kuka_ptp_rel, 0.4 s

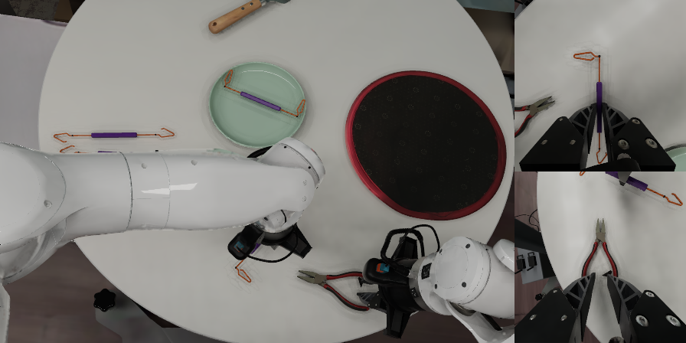R joints -104 -22 74 -120 3 39 52, 270 -215 31, 10 32 -94, 96 -28 0, 23. L joints 11 -84 21 -80 40 -49 -50, 363 -60 31, 0 0 -100, 69 72 0, 7. Camera 148 0 865, 36 -5 -93, -2 -100 5

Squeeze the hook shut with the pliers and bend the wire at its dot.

R: GRIP(22.1)
L: PTP_REL {A1 -4.28, A2 2.66, A3 5.42, A4 -5.72, A5 20.14, A6 -6.26, A7 19.60}
L: GRIP(0.0)
